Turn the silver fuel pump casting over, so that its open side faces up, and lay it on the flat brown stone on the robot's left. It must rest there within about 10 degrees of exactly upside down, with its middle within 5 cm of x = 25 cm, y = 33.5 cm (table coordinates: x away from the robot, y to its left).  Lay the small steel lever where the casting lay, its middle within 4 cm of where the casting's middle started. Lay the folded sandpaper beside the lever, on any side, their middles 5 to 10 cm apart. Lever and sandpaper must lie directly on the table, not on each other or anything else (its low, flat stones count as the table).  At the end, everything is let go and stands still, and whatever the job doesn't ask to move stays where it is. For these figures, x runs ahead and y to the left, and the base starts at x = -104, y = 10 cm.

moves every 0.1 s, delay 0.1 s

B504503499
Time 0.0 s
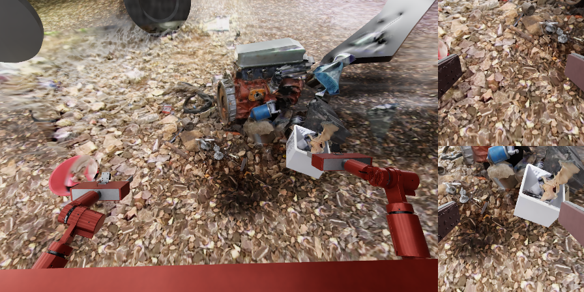C552 R600674376499567574600500501094e605634252 L394688358496568573600504502094e394636234 E500552

R501498501 L503498501 B508506498
R501498501 L503498501 B512508497
L502499501 B515510497
L502499501 B515510497
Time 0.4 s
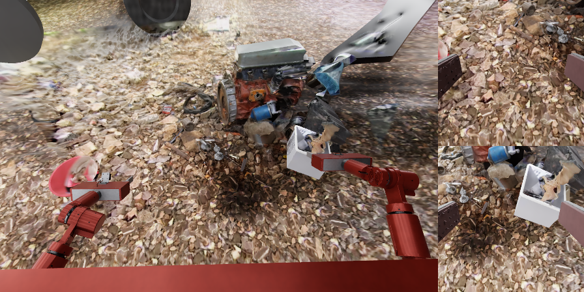C552 R600674376499567574600500501094e606634252 L394688358496568573600504502094e394636234 E500552

L501498500 B515511496
L501499500 B515511496
L502499501 B515511496
L502499501 B515511496
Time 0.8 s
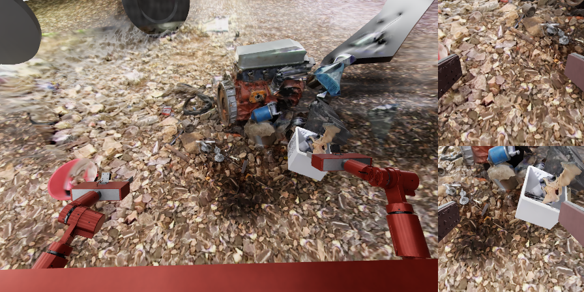C552 R600674376499567574600500501094e606634252 L394688358496568573600504502094e394636234 E500552

L502499500 B515511496
L502499500 B515510496
L502499501 B515510496
L502499501 B515510496
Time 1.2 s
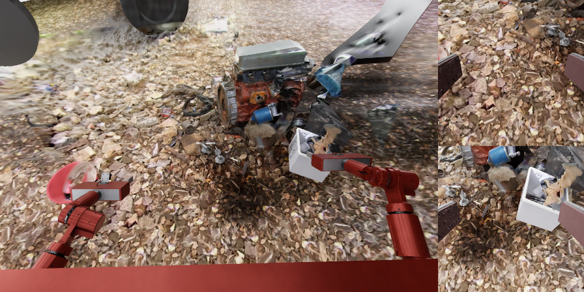C552 R600674376499567574600500501094e606634252 L394688358496568573600504502094e394636234 E500552

L502498501 B515511496
B515511496
B515511496
B515511497
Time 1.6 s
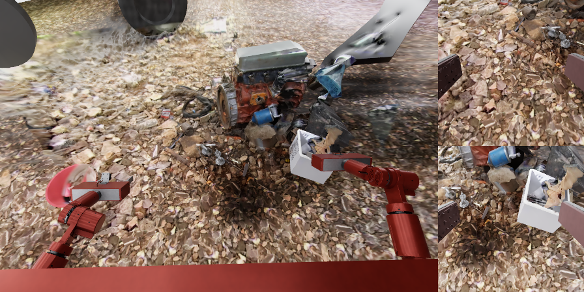C552 R600674376499567574600500501094e606634252 L394688358496568573600504502094e394636234 E500552

B515511496
B515510496
B516510496
B516510496
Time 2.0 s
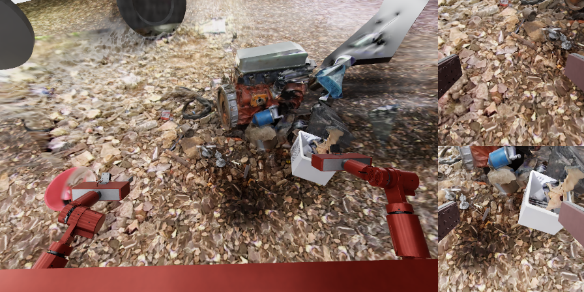C552 R600674376499567574600500501094e606634252 L394688358496568573600504502094e394636234 E500552

B515511496
B515511496
B515511496
B515511496
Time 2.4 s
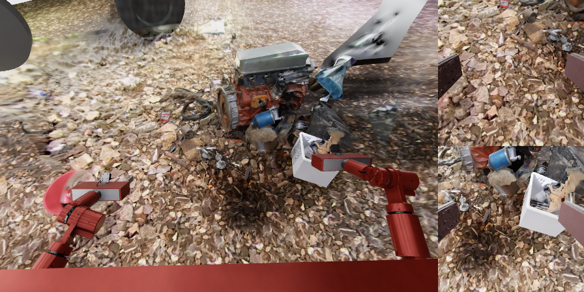C552 R600674376499567574600500501094e606634252 L394688358496568573600504502094e394636234 E500552

B515511496
B515511496
B515510496
B515510496
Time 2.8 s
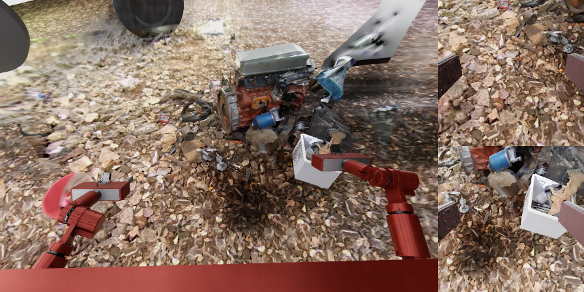C552 R600674376499567574600500501094e606634252 L394688358496568573600504502094e394636234 E500552

B515510497
B515511497
B515511496
B515511496
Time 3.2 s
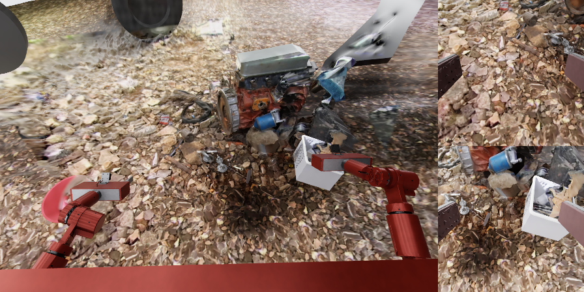C552 R600674376499567574600500501094e606634252 L394688358496568573600504502094e394636234 E500552

B515511496
B515510496
B515510496
B515510496
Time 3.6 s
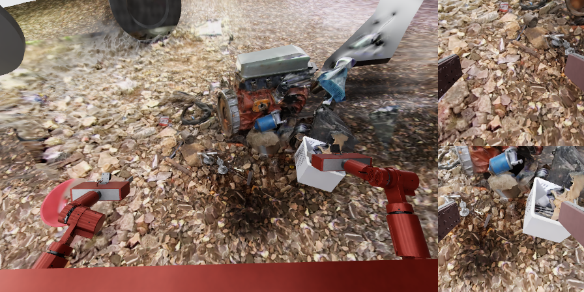C552 R600674376499567574600500501094e606634252 L394688358496568573600504502094e394636234 E500552

B515511496
B515511496
B515511496
B515511496
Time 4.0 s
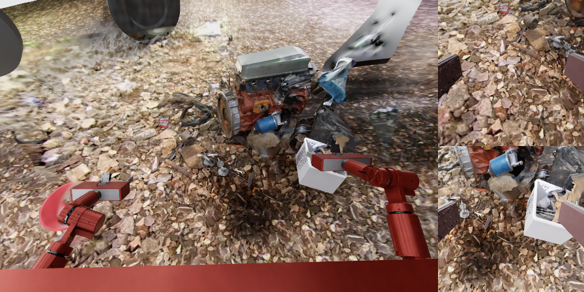C552 R600674376499567574600500501094e606634252 L394688358496568573600504502094e394636234 E500552

B515511496
B515511496
B515510496
B515510496
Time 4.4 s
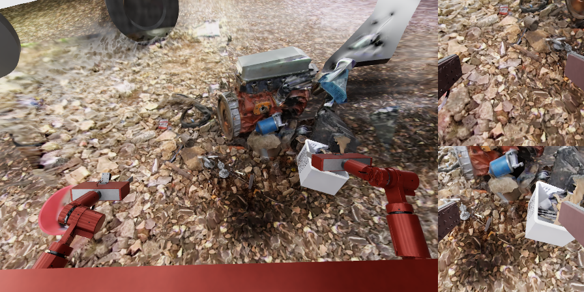C552 R600674376499567574600500501094e606634252 L394688358496568573600504502094e394636234 E500552

B515510496
B515511496
B515511496
B515511496
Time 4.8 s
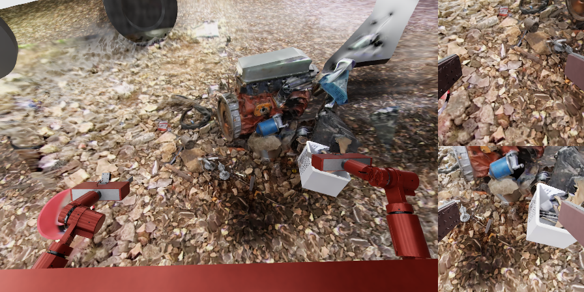C552 R600674376499567574600500501094e606634252 L394688358496568573600504502094e394636234 E500552

B515511496
B515511497
B515511497
B515510496
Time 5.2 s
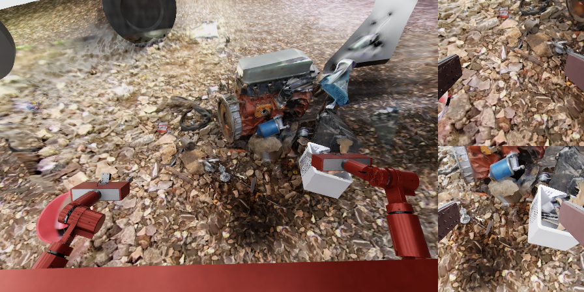C552 R600674376499567574600500501094e606634252 L394688358496568573600504502094e395636234 E500552

B515510496
B515510496
B515511496
B515511496
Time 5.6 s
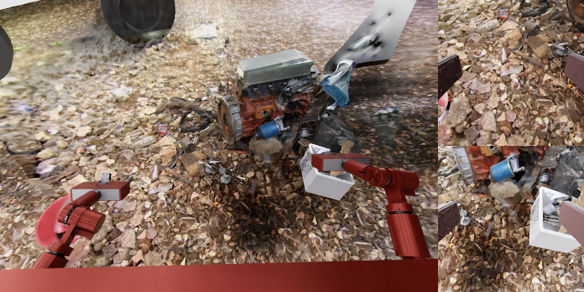C552 R600674376499567574600500501094e606634252 L394688358496568573600504502094e394636234 E500552

B515511496
B516511496
B515511496
B515511496
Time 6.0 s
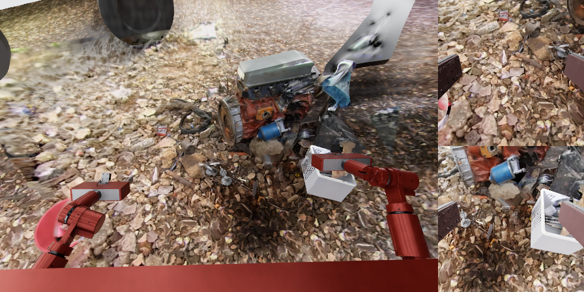C552 R600674376499567574600500501094e606634252 L394688358496568573600504502094e394636234 E500552

B515510496
B515510496
B515510496
B515511496
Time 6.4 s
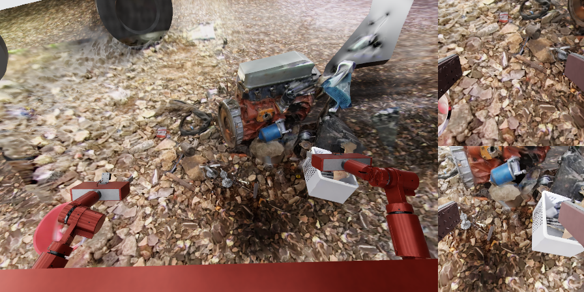C552 R600674376499567574600500501094e606634252 L394688358496568573600504502094e394636234 E500552

B515511497
B515511497
B515511496
B515511496
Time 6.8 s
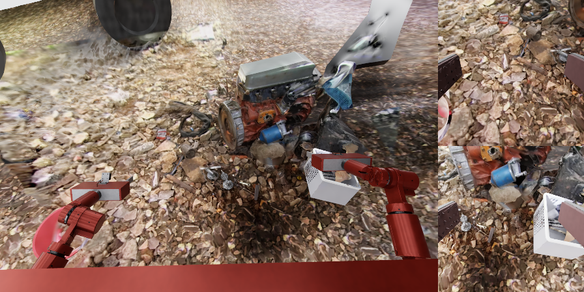C552 R600674376499567574600500501094e606634252 L394688358496568573600504502094e394636234 E500552

B515511496
B515510496
B515510496
B515510496
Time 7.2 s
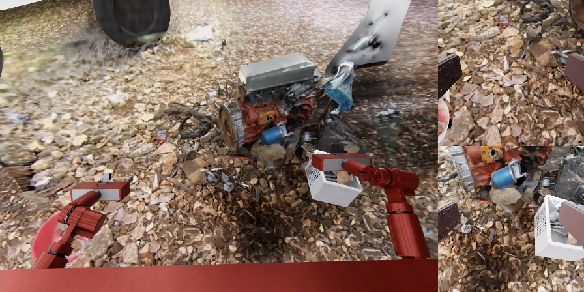C552 R600674376499567574600500501094e606634252 L394688358496568573600504502094e394636234 E500552

B515511496
B515511496
B515511496
B515511496
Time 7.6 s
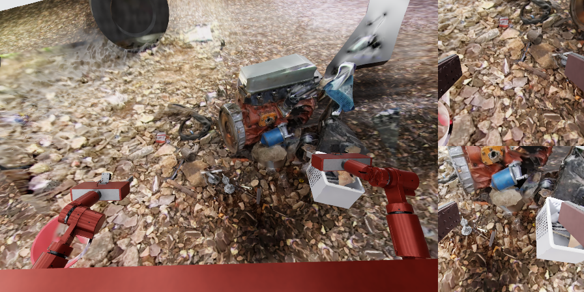C552 R600674376499567574600500501094e606634252 L394688358496568573600504502094e394636234 E500552

B515511496
B515511496
B515510496
B515510497
